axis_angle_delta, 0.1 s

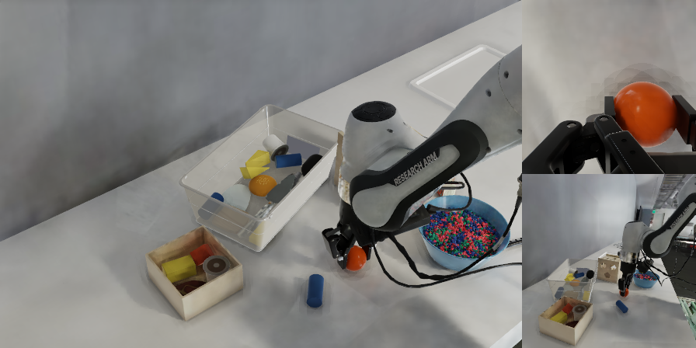R 419 62 29, 1 0 -100, 21 98 0, 49. Camera -175 748 993, 60 -47 -65, -61 -79 0

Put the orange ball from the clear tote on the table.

position: -0.2 -0.1 0.1; rotation: 0.61 0.79 0.02 0.5; gripper: 8.8
